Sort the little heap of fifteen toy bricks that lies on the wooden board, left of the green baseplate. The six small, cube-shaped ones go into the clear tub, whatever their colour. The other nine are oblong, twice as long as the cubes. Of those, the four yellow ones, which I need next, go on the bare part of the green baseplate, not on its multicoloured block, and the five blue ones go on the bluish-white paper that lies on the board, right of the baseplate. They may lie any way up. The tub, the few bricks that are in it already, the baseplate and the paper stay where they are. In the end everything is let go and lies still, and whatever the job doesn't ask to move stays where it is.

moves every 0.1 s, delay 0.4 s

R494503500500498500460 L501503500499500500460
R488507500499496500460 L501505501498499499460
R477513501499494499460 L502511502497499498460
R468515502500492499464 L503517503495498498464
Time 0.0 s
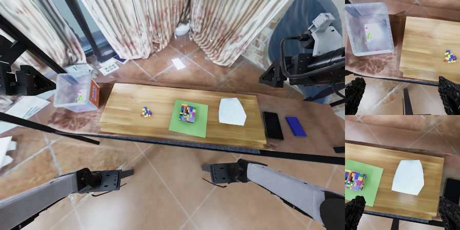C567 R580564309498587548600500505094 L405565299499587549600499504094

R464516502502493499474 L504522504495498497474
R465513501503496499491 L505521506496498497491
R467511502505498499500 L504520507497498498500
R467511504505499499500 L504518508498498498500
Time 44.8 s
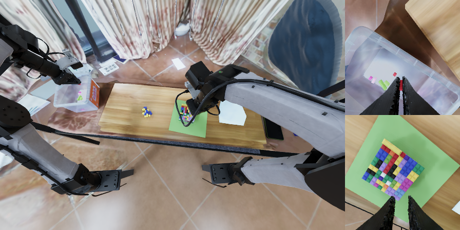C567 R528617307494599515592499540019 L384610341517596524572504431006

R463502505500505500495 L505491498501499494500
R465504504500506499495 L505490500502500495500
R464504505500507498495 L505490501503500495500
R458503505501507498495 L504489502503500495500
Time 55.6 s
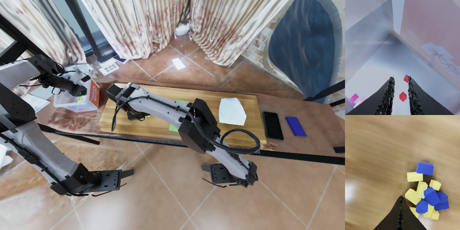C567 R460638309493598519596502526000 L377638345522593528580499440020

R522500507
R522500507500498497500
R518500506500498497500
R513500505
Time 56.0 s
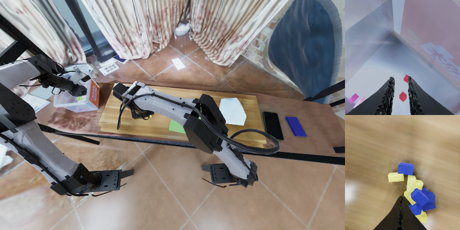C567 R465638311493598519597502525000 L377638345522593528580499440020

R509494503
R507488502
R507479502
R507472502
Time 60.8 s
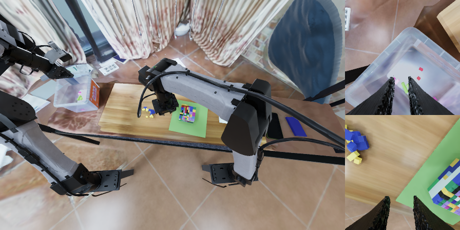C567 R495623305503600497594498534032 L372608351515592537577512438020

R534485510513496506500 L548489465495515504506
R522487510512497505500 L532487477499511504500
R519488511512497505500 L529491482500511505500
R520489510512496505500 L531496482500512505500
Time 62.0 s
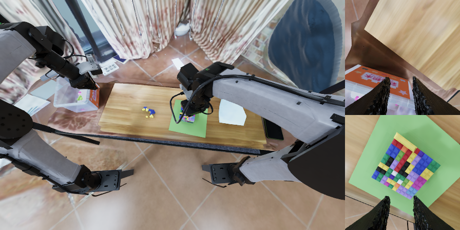C567 R524619304497600505592501538032 L407611334517598513552502415031

R499491508509499503500 L534505477500512505500
R499491508508500503500 L528502482500510504500
R499492508508500502500 L528502483500509504500
R499491508508500502500 L528503482500509505500
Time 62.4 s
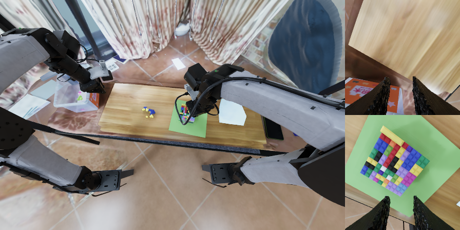C567 R529619304496600507592501539032 L418612330515598510542503409031

R499491508508500503500 L533506477499510505500
R499491508508500503500 L526502480499508504500
R499491508508500503500 L526503480500507504500
R499491508508500503500 L526503480500507504500
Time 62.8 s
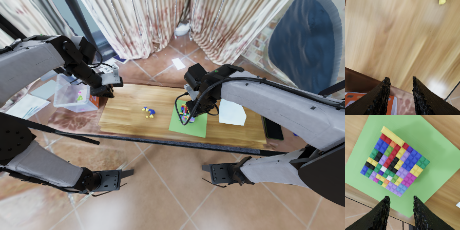C567 R528619304496600507592501540032 L428615326513599507531503405031

R499491508508500503500 L531506476499509505500
R499492507507500502500 L525503480499507504500
R499494506506501501500 L525504480499507504500
R500495505506501501500 L525507480499507504500
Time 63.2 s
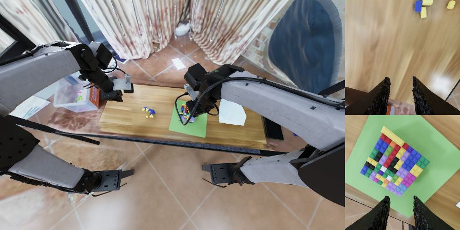C567 R528619304496600507592501540032 L438617321510599505521503402031

R500495505506501501500 L530511477499509505500
R500495505506501501500 L523509479498507504500
R499494506506501501500 L519511481498507505500
R499494506506501501500 L515514483497506506500
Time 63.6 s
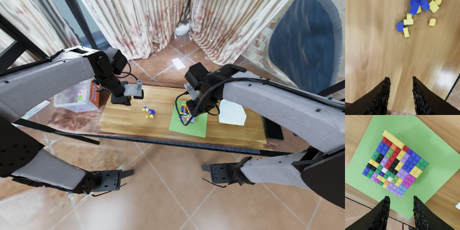C567 R528618305495599509592501540032 L449619317507600504511503401031

R499494505505501501500 L514516483497506506500
R499494505505501501500 L515518482496507506500
R499494505505501501500 L508517485495505505500
R499494505505501501500 L504518488496502505500
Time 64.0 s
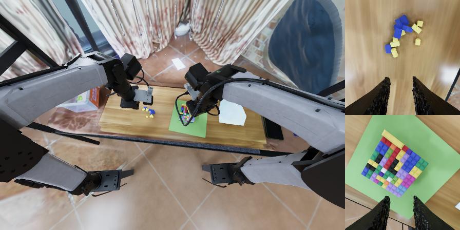C567 R528619305495599509592501540032 L459620313505600504502504400031

R499494505505501501500 L502517489496500504500
R499494505505500501500 L503516489497500504500
R499496504504500501500 L503516487496500504500
R500498502 L503517487496500504500
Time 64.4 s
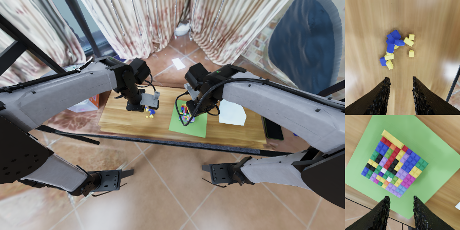C567 R528619305495599510592501540032 L464622311503600503495504400031

L502518487496500504500
L501518486496500504500
L499516487496500504500
L497514488496500504500
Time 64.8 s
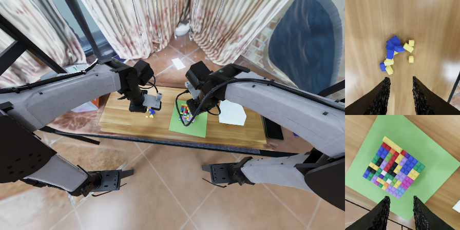C567 R528617306494599514592500540032 L467624310503600504495504400031

L495513490496500504500
L494513490496500504500
L494513490496500504500
L494513490496500504500
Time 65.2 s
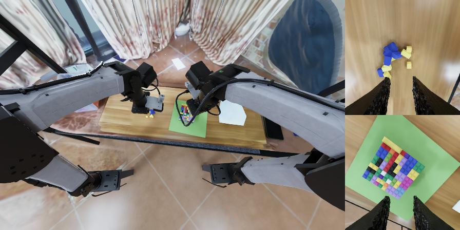C567 R528617306494599514592500540032 L469625309503600504495504400031

L494513489496501504500
L494513489496501504500
L495511490496501504500
L497508493497501503500
L497507493497501503500
L497506493497501503500
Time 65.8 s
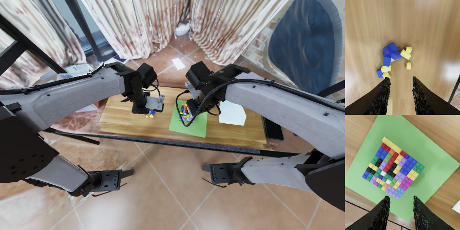C567 R528617307494599514592500540032 L469626309503600503495504400031

L497506493497501502500
L497505493498501502500
L497505493498501502500
L497505493498501502500
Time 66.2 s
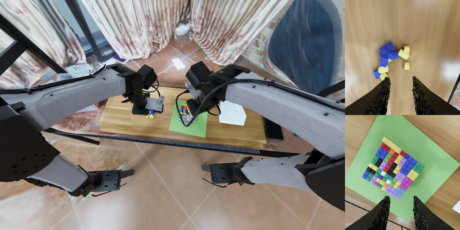C567 R528617307494599514592500540032 L468627308502600503495503400031

L497505493498501502500
L497505493497501502500
L497504494498500502500
L498503496
L498503496
L498502496
L498502497
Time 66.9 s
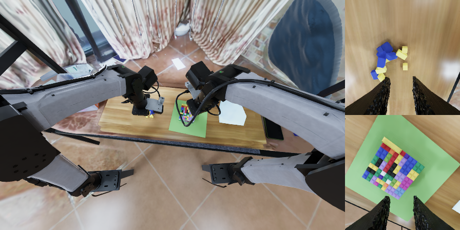C567 R528617307494599514592500540032 L468628308501600502495502400031

L498502497
L498502497
L498502497
L496508496499499502495
L495514496499499502495
L496517497499499501495
L499516500
L501511503
L501511503
L501510503
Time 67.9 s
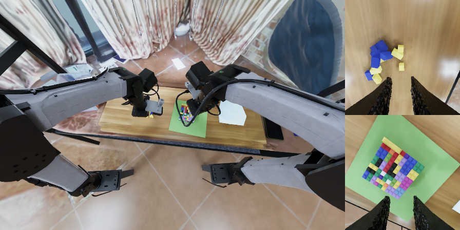C567 R528617307494599514592500540032 L467630306499600500495500400026

L500511502
L500511502
L500511502
L500511502
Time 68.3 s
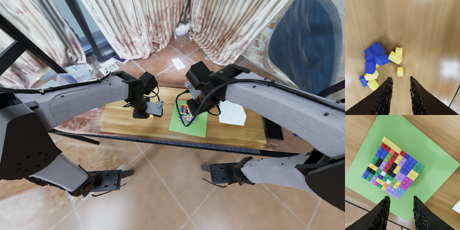C567 R528617307494599514592500540032 L467633306499600500496500400025

L500509502
L499506502
L499504502
L499503501
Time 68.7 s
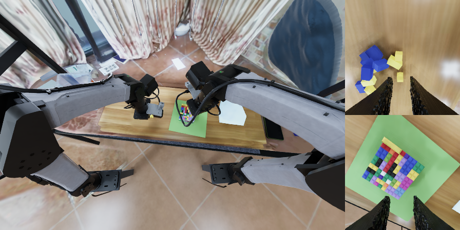C567 R528617307494599514592500540032 L467636306500600500496500400025

L499502501
L499502500
L499502500
L499502500
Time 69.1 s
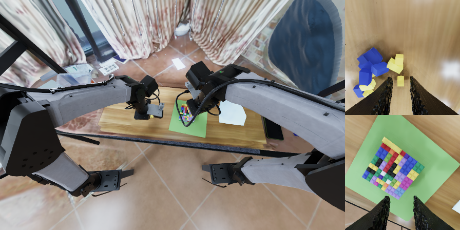C567 R528617307494599514592500540032 L467638306500600501496501400025

L499502501
L499502501
L498502500
L499502500
L499502500
hold
hold
L499501501
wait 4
L499501501500500500481
L499500501500500500481
L500500501500500500492
hold
hold
hold
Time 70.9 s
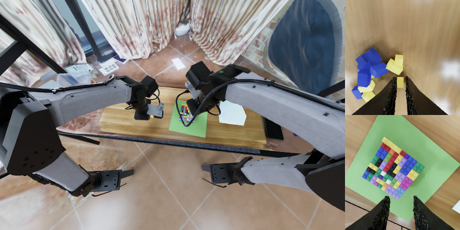C567 R528617307494599514592500540032 L467638306500600500496500400010

L500500500500500500507
hold
L500494500
L500489500
L500477500
L500465500
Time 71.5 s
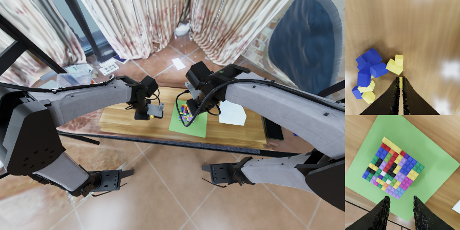C567 R528617307494599514592500540032 L467638306500600501496500400006

L492454504502494498500
L483448506503487496500
L481453503503487496500
L473456508504484494490
L468463511505484493494
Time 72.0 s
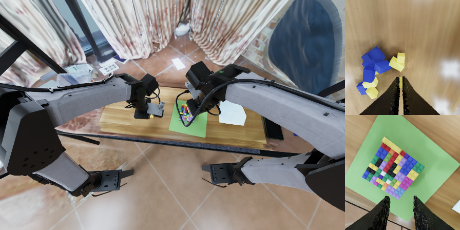C567 R528617307494599514592500540032 L468635307500600500496500400006

L470469509504485493495
R495500501500497500508 L467472509504485492495
R491501501500494500508 L468475506504485492495
R489500502500493500500 L472478504503486491495
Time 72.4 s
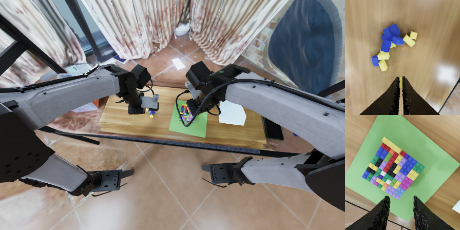C567 R528617307494599514592500540032 L462628309501600503507503400006

R481500504500489500500 L471476508505485491495
R474500506500486500500 L472475511506485490495
R473501508500486500500 L476476510507487490495
R470504507499484500500 L474475512508486490495
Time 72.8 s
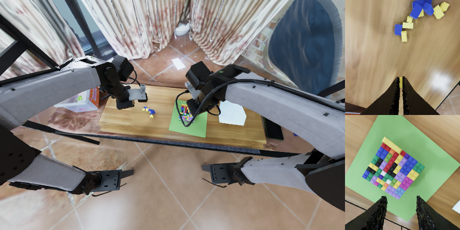C567 R528617306494599514591500541039 L449623315503600508527507404006

R466504507498483500500 L473474514508485489495
R466504507498484500500 L477474514508487490495
R464504506498484500500 L475472517510486490495
R464505504497483500500 L474469521512486490495
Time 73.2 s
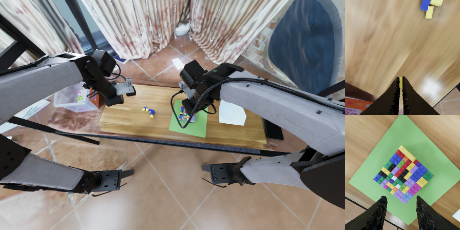C567 R523616307492599515586499550039 L437620318505599510543507410006

R467506503497485500500 L478467523512487490495
R466507502496484500500 L474465526513486490495
R465509500496483499500 L473466528514485490495
R467509500496484499500 L476471524512486491495
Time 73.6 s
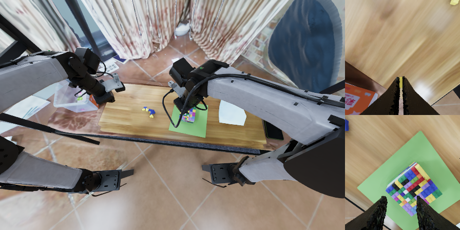C567 R513616310490598516579498562039 L426619320508599511557505418006

R467510499495483499500 L474475524511486491495
R467512498495483498500 L473477526511485491495
R470512499495484498500 L475480526510487492495
R469515497495483498500 L471484527510486492495
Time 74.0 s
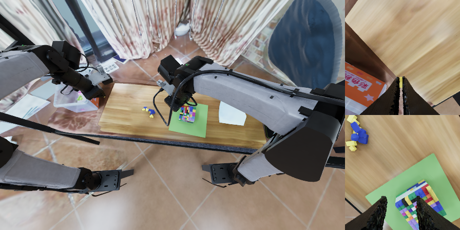C567 R505615313488598516571497571039 L416615325510598518569506427006

R468516496494483498500 L470486528510485491495
R470516497495484498500 L473486527511487492495
R469519496495483498500 L470485528511486492495
R470521495494483497500 L469484529512485492495
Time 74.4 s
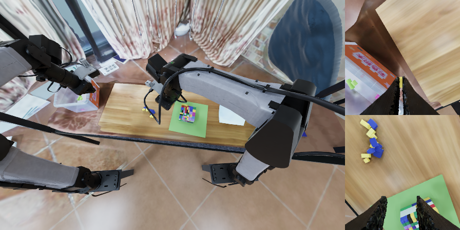C567 R493616315485598515559496581039 L404612330511596526581507442006

R472521496494484498500 L471483529512486492495
R475523495494484498500 L473484527511486493495
R480523493494485497500 L478484524511488493495
R482521494494486497500 L481484524511489494495
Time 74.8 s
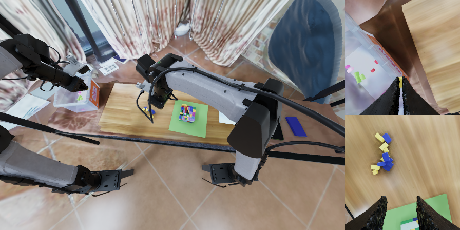C567 R485618316484598514549496587040 L395612333511595530589505454006

R484520493494487498500 L484485522511491494495
R489519492494490498500 L489484519510494496495
R492519491494493497500 L490484518509497497495
R491518492494495498500 L492484518508499498495
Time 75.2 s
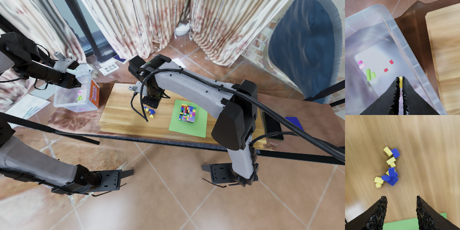C567 R477621318483598512536495593040 L384612338509593536596502471006

R490518492494496498500 L490484518508500498495
R491519492494496498500 L491486515507500498495
R491520492494496498500 L491487513507501497495
R491520492494497498500 L492487512506501497495
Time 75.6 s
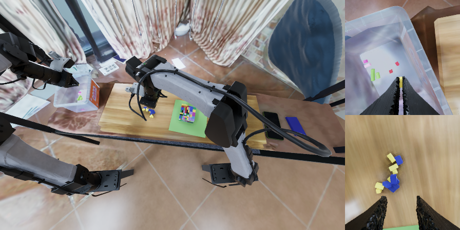C567 R474622318482598510529495595040 L381612341509592539597500478006

R492519492494497498500 L495487511506502498495
R494518492494497498500 L499487509505502498495
R496516491494497498500 L502487506505503498495
R497516491494497498500 L502487506505503498495
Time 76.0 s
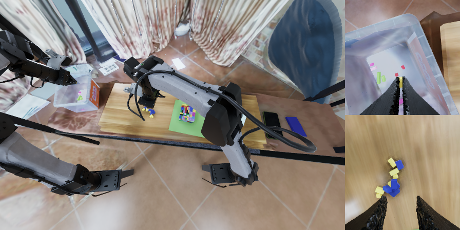C567 R472623319482598510529495596040 L377612343508591541598501480006

R497516491495497498500 L502487506505503498495
R496516491495497498500 L502488506505503498495
R496516491495497498500 L502487506505503498495
R497516492495497498500 L501489505504502498495
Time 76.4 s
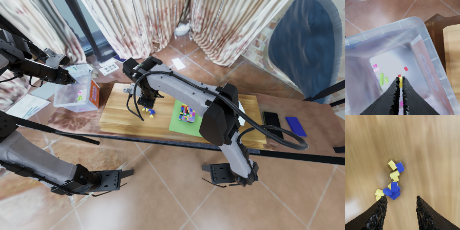C567 R471624319482598510528495596040 L376612344508591541598501480006

R497516492495497498500 L501490504504502499495
R497516492495498498500 L501491504503502499495
R497516492495498498500 L501492503503502499495
R497516493495498498500 L501491503503502499495
R497516493495498498500 L501492503503502499495
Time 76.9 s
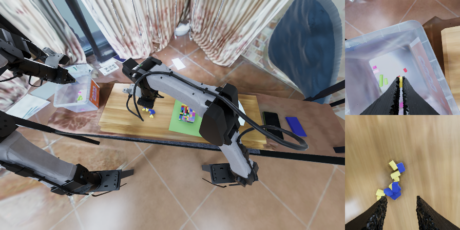C567 R471624319482598510528495596040 L376611345509590543598500480006

R497516492495497498500 L501492503503502499495
R497516493495498498500 L501492503503502499495
R497516492495498498500 L501491503503502499495
R497516493495498498500 L501492503503502499495
R497516493495497498500 L500492503503502499495
R497516493495498498500 L500493502
R497516492495498498500 L500493502
R497516493495498498500 L500493502
R497516493495498498500 L500493503
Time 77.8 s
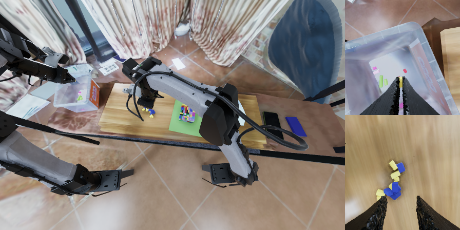C567 R471624319482598510528495596040 L376610345509590543598500480006

R497516493495498498500 L501493503
R497516493495498498500 L501494502
R497516493495497498500 L501494502
R498514493495498498500 L501495502
R499509494496498499500 L501495502
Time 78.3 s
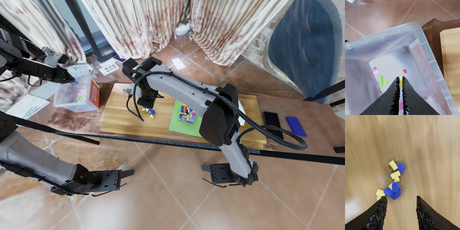C567 R471624319482598510528495596040 L376610345510589544598499480006

R499503495497498500500 L501494502
R498502496 L501494502
R498502497 L501494502
R499502497 L501495502
